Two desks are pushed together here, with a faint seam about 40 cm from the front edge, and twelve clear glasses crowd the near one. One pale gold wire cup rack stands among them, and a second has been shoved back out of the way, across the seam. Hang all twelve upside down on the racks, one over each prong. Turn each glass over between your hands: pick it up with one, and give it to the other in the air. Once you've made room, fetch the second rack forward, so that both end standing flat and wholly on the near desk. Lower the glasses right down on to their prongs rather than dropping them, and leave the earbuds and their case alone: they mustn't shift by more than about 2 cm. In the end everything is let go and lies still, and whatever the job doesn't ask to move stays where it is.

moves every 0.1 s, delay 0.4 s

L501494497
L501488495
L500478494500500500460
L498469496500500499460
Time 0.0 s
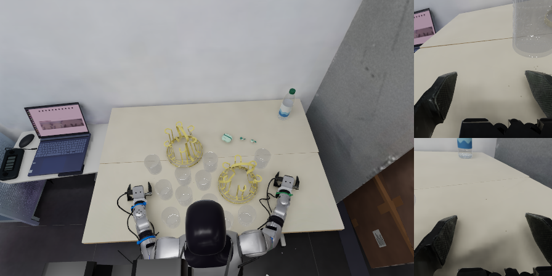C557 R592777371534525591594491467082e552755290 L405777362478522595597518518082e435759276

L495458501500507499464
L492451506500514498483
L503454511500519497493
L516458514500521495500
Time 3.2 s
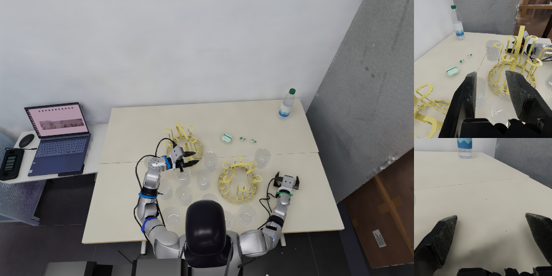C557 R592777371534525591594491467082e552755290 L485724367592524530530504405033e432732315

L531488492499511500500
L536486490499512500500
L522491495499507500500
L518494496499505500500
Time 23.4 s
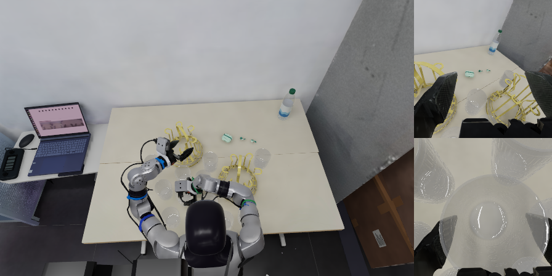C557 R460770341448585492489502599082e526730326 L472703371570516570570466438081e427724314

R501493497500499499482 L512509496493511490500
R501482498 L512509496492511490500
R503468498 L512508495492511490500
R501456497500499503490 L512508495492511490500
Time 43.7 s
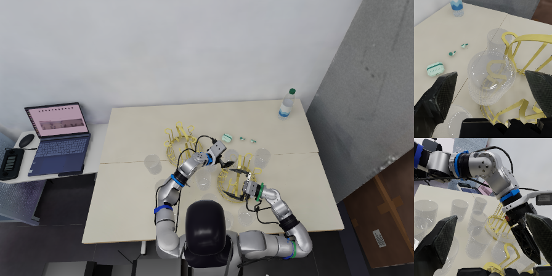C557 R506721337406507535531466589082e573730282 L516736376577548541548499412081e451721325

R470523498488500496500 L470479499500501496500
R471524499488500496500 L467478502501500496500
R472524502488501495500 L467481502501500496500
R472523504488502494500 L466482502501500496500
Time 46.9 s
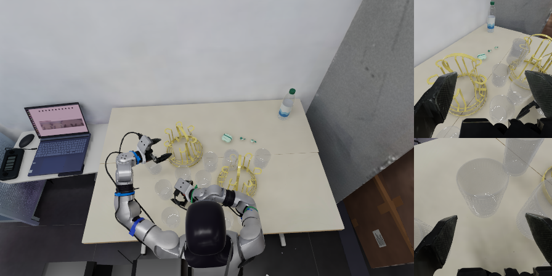C557 R452761344427560533543503590082e530740321 L450710373577530556559499419081e420712307

R497496500
R498497500
hold
hold
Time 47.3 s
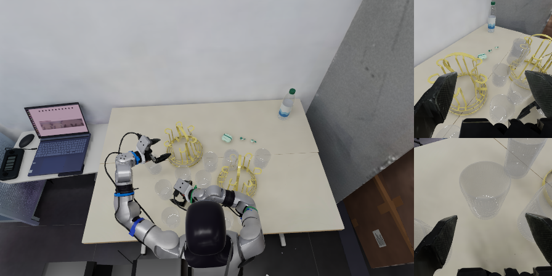C557 R451760344426558533542502591082e529740321 L449710373577530556559499420081e419712306

hold
hold
R495503501 L502500500500501499500
R490506503 L505500499499502497500
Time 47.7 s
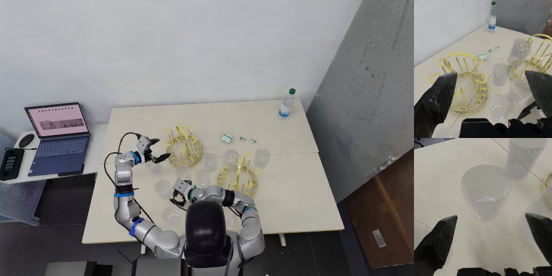C557 R451759344425558533542501591082e528740321 L448710373577530557560499420081e419712306

R484512506 L508501499498503495500
R482516509 L512500497497505494500
R481519512 L514500497496506492500
R482520514 L515500496495506492500
R482519513 L517499496495506490500
R484518513 L518499495495507490500
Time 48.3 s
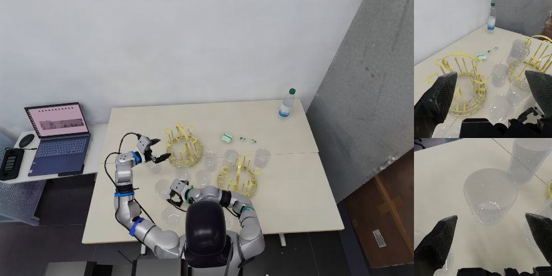C557 R445761344425557533541502591082e524740321 L450711373579528555558495419081e420712307

R488514510 L519499495494507489500
R493511508 L519499494494508489500
R497507505 L520499494493508488500
R499504502 L520499494493508488500
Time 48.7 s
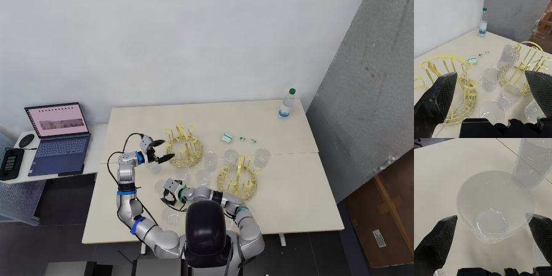C557 R438767348425557533541502591082e518740320 L455711373584523548552485416081e421714309

R501503501500500499477 L520499494493508488500
R500502499500500499477 L519499494494508488500
R500502500500500499484 L519498494494508488500
R501502500500500499484 L519498493494508488500
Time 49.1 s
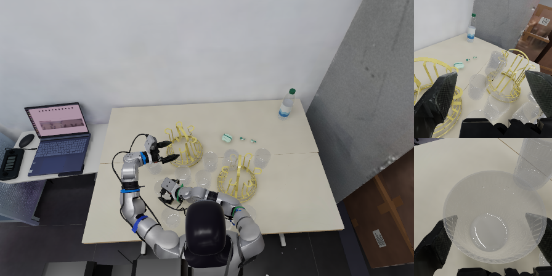C557 R436769350425557534542502591082e514739319 L461712371590515540543473414081e423716311

R501492499500500499484 L518497493494508488500
R501482499 L518497493494508488500
R502470498 L518496494494508488500
R501459498499500503490 L518497493494508489500
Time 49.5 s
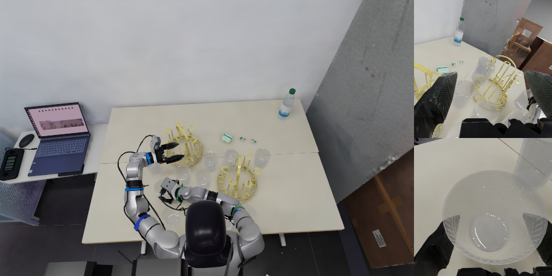C557 R435769350425557533542502591075e514739319 L467712370595505532532461413081e425719313

R509463491500499505490 L518497493494508489500
R517469486500499508490 L518497492493508488500
R524472483501498510490 L517496493494508488500
R528471484502498511490 L517496493494508489500
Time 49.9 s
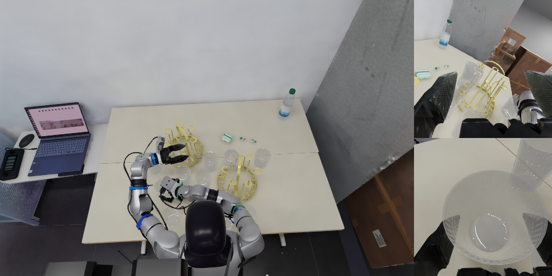C557 R437762350427559534542500591075e516738321 L472713369597495524519452414081e428721315

R517474486502497509490 L512496495496506492500
R519476488502498509490 L511496494496505493500
R524475490501498510490 L512496494496505492500
R530476491501499510490 L513496494496506492500
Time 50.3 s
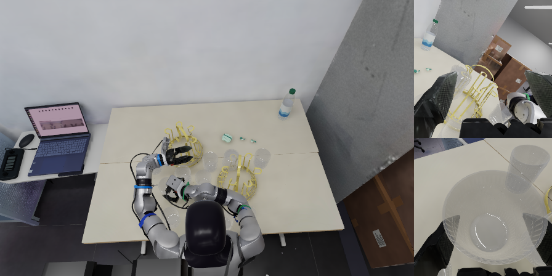C557 R446755346423554534542502591075e524739321 L478713368597484518506444417081e431724316

R529472491502499511490 L514495493497507492500
R530471490503498512490 L512496494496506492500
R533471491504499512490 L512495493497506492500
R522477494503499510490 L509496495498505494500
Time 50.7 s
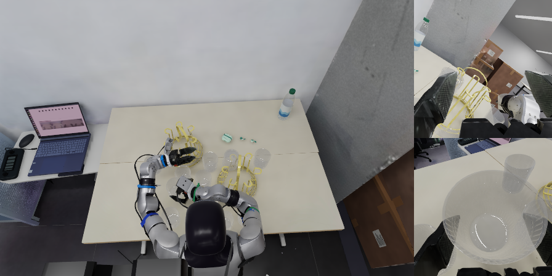C557 R456749344419547535541503591075e535741319 L481713367596477514497440420081e433726317

R519474494503499511490 L509496495497505494500
R525474496503500511490 L511496494497505494500
R534471498505502512490 L513495493496506492500
R521476497504500510490 L509495495498504495500
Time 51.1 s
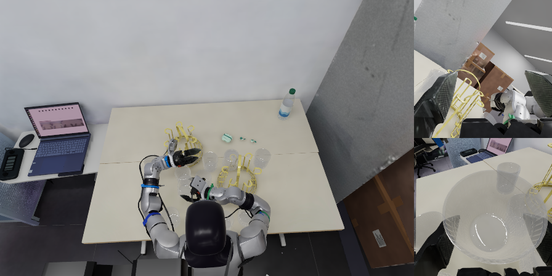C557 R467743341415539535540504592075e547742315 L484713366595470511489437423081e435728318

R520474499505501510490 L509495494498505494500
R525472500505502511490 L510496494497505494500
R535470502506503511490 L512495493496506492500
R522475500505501509490 L509495494497505494500
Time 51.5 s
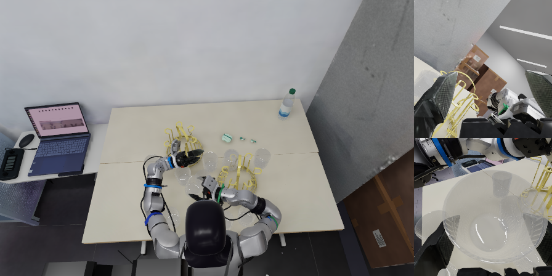C557 R477737341412530537540506591075e557741308 L487712365593464508481435426081e437730319

R522471502507502510490 L509496494497505494500
R525471501507503511490 L510496494497505494500
R534469503508505512490 L513496493496506492500
R523473502508504509490 L509495495498504494500
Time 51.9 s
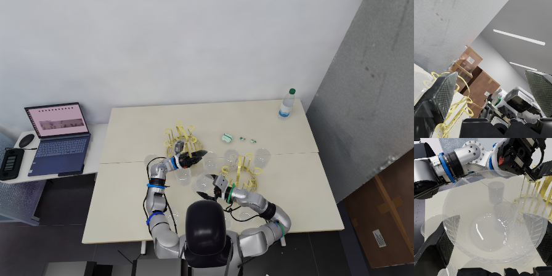C557 R486730341411520540542506591075e563740300 L489712364591459506474434430081e439731319

R524472502509504510490 L509495495497505494500
R528471501510505511490 L510495494497505493500
R533471502510507511490 L512495492496506492500
R535468503512508512490 L512494491496506491500
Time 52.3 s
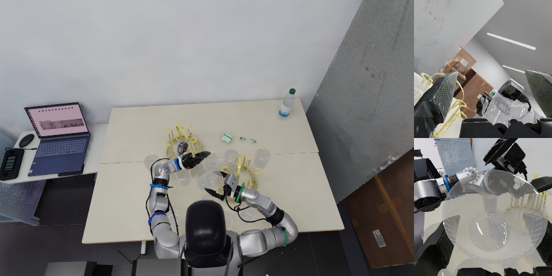C557 R495723342411508544545505589075e567739293 L492712363588453504467433434081e442733320

R536467501514509512490 L514494491496507491500
R530473501512508510490 L513494491497507492500
R531473501513509510490 L513494492496507492500
R532473501513510512490 L515493490495507490500
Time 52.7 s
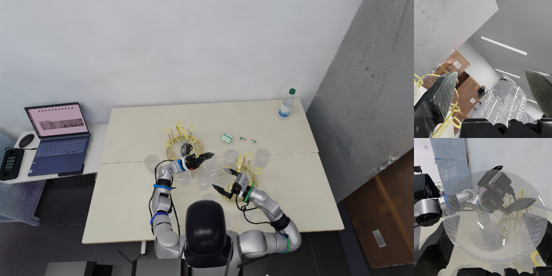C557 R504715342413493549549503587075e568740286 L495712362584446504460432438081e445734320

R533472502514512514490 L517492489494508489500
R529473502515512514490 L517492489494508489500
R524475503516512513490 L516491490495507490500
R521476504515512513490 L515493491495507491500
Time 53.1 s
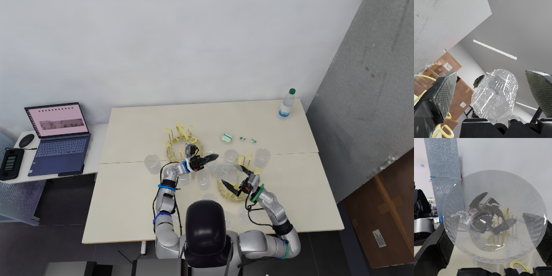C557 R514706343421473555558500582075e566744281 L499711360579439502450433445081e448736320

R512485503509508508490 L510494493497505494500
R510489503508507508490 L511494493497505494500
R509489503508507508490 L512492492498505493500
R508490502508506507490 L511493493498505494500
